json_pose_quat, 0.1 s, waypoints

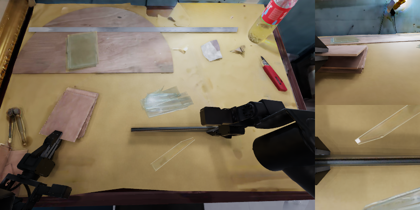R 262 -178 25, 1 26 -97, 100 -1 0, 18. L 240 360 42, 93 -24 -29, -28 7 -96, 6. Camera 160 30 572, 33 -3 -94, -2 -100 2
{"right": {"position": [0.262, -0.178, 0.025], "rotation": [0.089, -0.703, -0.699, -0.093], "gripper": 0.018}, "left": {"position": [0.240, 0.360, 0.042], "rotation": [0.364, -0.490, 0.636, -0.473], "gripper": 0.006}}

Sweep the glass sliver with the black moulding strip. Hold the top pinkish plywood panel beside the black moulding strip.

{"right": {"position": [0.260, -0.178, 0.023], "rotation": [0.093, -0.703, -0.700, -0.092], "gripper": 0.015}, "left": {"position": [0.236, 0.360, 0.059], "rotation": [0.408, -0.453, 0.589, -0.530], "gripper": 0.000}}
